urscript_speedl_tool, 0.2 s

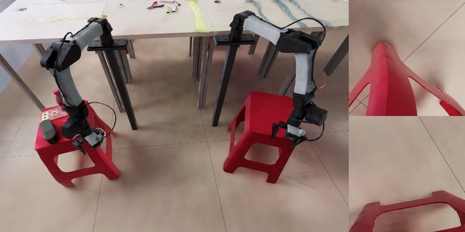R 523 828 496, -28 84 -47, -91 -7 42, 98. L -452 872 506, 7 96 -27, -61 -17 -77, 98. Camera 550, -2 78 63, 100 2 0

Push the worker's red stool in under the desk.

speedl(in_tool([-0.019, -0.006, 0.065, -0.04, 0.06, -0.08]), a=5) # right
rq_move(0) # right
speedl(in_tool([-0.030, 0.111, 0.016, -0.06, -0.03, 0.59]), a=5) # left
rq_move(0) # left
